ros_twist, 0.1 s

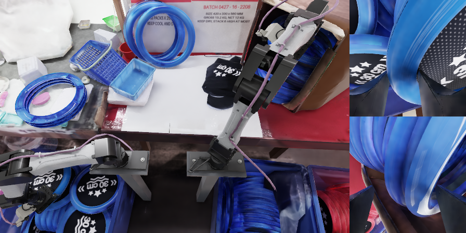R 345 -478 229, 51 -23 -83, 61 -59 53, 86. L -86 599 -282, 4 9 -100, 56 82 9, 39. Camera -261 -54 762, 53 4 -84, 3 -100 -3

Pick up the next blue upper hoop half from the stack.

right_twist: {linear: {x: 0.000, y: 0.000, z: 0.000}, angular: {x: 0.00, y: 0.00, z: 0.00}}
right_gripper: {position: 0.087}
left_twist: {linear: {x: 0.004, y: -0.017, z: 0.006}, angular: {x: -0.03, y: 0.00, z: -0.01}}
left_gripper: {position: 0.000}
